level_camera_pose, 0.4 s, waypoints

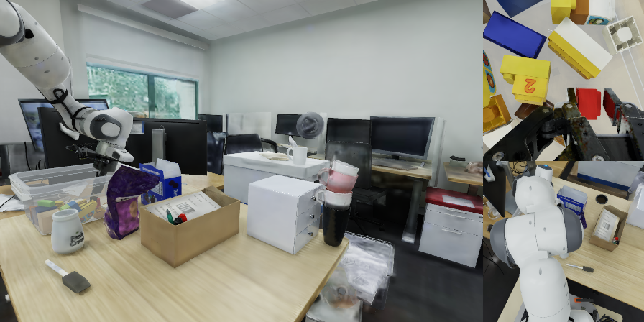R -545 320 838, -30 94 -18, -51 0 86, 35. Camera 360, 1 19 98, 100 -3 0
R364580459470594482449500586035

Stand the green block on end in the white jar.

R364568454466593486460499592034
